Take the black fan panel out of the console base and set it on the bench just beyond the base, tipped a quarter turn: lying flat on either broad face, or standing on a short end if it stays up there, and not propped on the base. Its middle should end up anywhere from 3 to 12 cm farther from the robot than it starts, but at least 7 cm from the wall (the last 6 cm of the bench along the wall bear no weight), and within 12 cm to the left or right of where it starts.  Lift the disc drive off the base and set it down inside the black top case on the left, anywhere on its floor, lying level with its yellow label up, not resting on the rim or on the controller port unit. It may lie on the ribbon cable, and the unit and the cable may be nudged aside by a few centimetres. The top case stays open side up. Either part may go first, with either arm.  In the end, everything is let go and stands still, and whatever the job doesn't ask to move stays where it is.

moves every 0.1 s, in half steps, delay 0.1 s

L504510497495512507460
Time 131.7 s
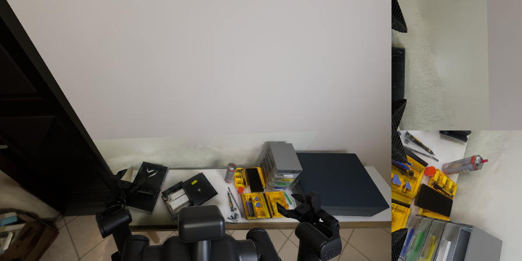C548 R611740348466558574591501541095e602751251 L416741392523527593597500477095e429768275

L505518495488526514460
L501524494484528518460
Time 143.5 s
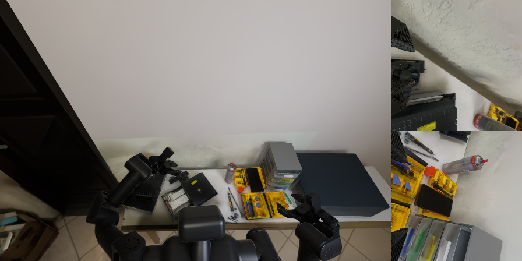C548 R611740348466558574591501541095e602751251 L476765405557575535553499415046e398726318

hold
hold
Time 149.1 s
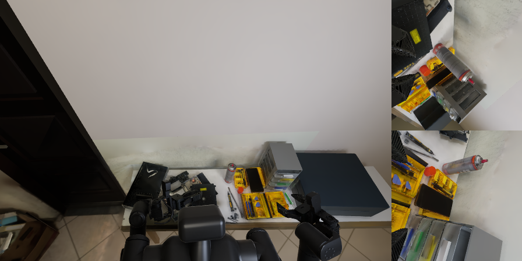C548 R611740348466558574591501541095e602751251 L509752358582530549555435448029e432769268

L476508453482478472505e509472356
L476514455480476474507e503454352
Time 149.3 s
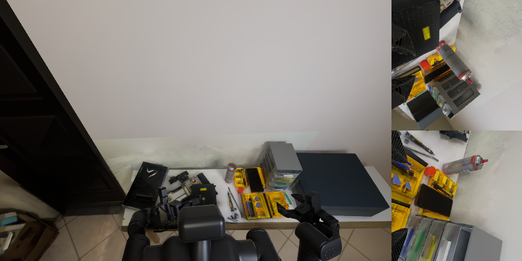C548 R611740348466558574591501541095e602751251 L507752353581524553551426456033e434767254

L479524450481478476505
L481522450480478472507
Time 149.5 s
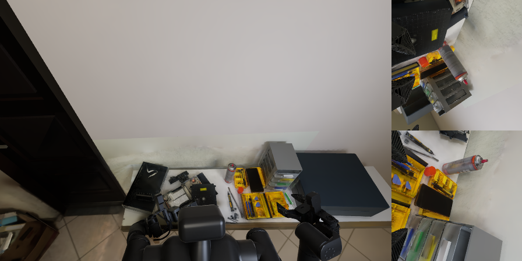C548 R611740348466558574591501541095e602751251 L505753348579520558547419465036e436763240

L480522454478478473505e520416374
L480526458480478474507e506408390
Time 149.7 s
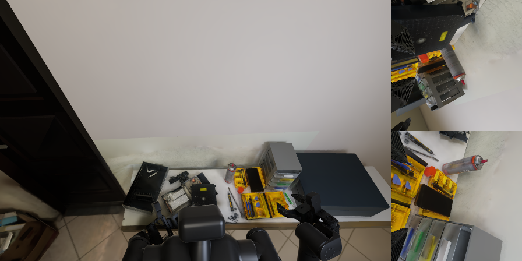C548 R611740348466558574591501541095e602751251 L503754343576515563540412473040e440756226

L488532453480480474505
L491536465478478475505
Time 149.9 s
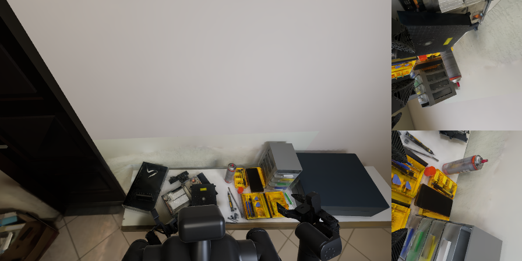C548 R611740348466558574591501541095e602751251 L501756339573512568533407481043e442747216

L491542477478478475500e516434450
L496548488482480474500e496460472
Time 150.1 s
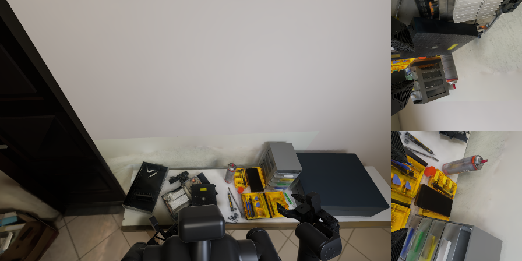C548 R611740348466558574591501541095e602751251 L500758337568510573524404490046e446739209

L505552491483486478500
L504544499486488484500
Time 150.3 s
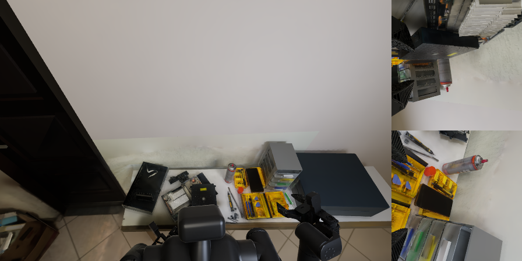C548 R611740348466558574591501541095e602751251 L500763335564508576516401497047e446735207

L499532506492488487500e488500500
L499526504495492491500e468502502
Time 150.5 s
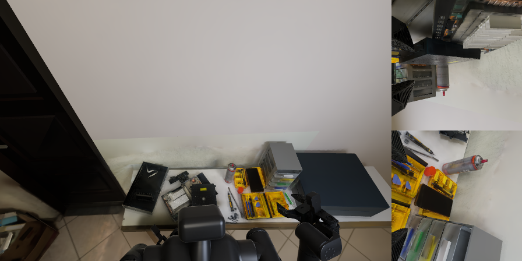C548 R611740348466558574591501541095e602751251 L500766336561507579510401502047e447735206

L506524499493496493500
L503518504495494495500
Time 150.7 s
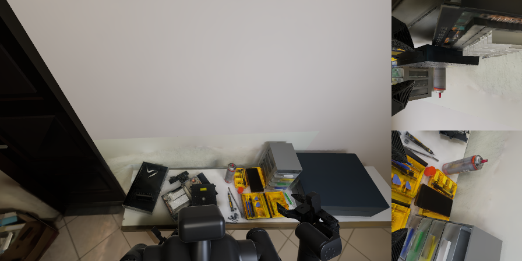C548 R611740348466558574591501541095e602751251 L501769336560507580507400504047e445735206

L499518506497494494500e471506506
L499518504497494494500e457508508
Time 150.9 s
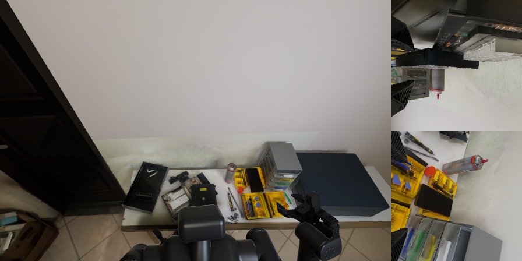C548 R611740348466558574591501541095e602751251 L501770336558507581503400506047e445735207

L504520499495498495500
L502512502
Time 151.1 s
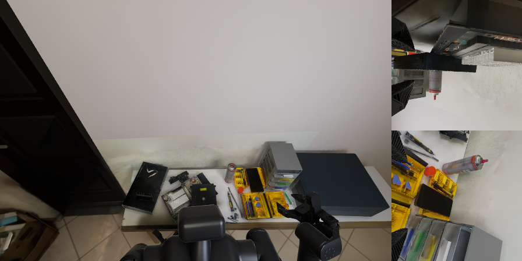C548 R611740348466558574591501541095e602751251 L501772336557507582501400507047e441736207

L499508504
L499504504e478504505
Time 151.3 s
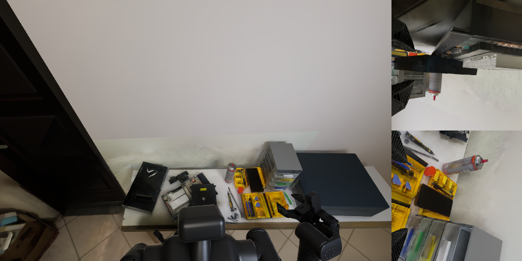C548 R611740348466558574591501541095e602751251 L501773336557507582500400508047e441736207

L496504503e478502505
hold
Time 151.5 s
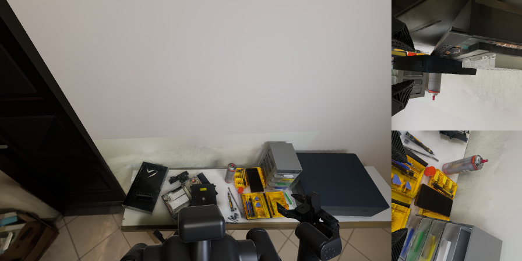C548 R611740348466558574591501541095e602751251 L501773336556506582499400508047e439736208

L498504502
hold
